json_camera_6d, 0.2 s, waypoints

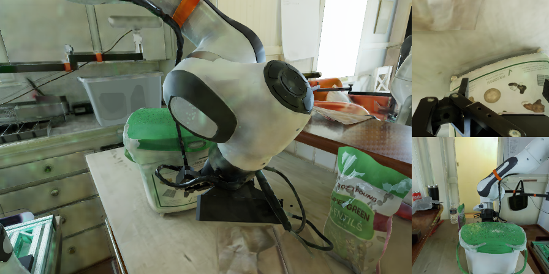R 0 128 533, -26 54 80, -96 -13 -23, 88. Camera 386, -3 -94 -35
{"arm": {"position": [0.000, 0.128, 0.533], "rotation": [0.023, 0.832, -0.555, -0.964, -0.128, -0.231], "gripper": 0.088}}

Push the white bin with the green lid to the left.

{"arm": {"position": [-0.016, 0.150, 0.564], "rotation": [0.310, 0.797, -0.519, -0.929, 0.138, -0.344], "gripper": 0.088}}
